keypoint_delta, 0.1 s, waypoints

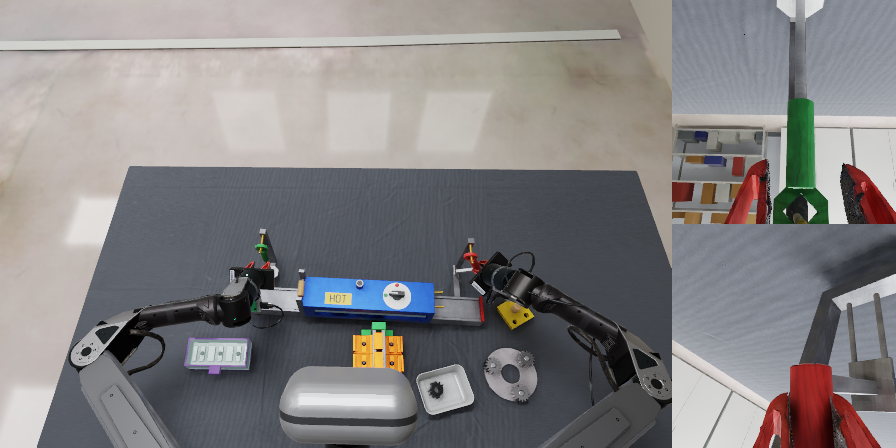R 352 1114 470, -14 83 53, -68 31 -66, 18. L -225 1063 458, 4 70 71, -100 -1 6, 29. Camera 1261, -2 88 48, 100 2 0

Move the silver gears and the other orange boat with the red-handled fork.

R500500500509495509492503491 L500500501496502499505501498
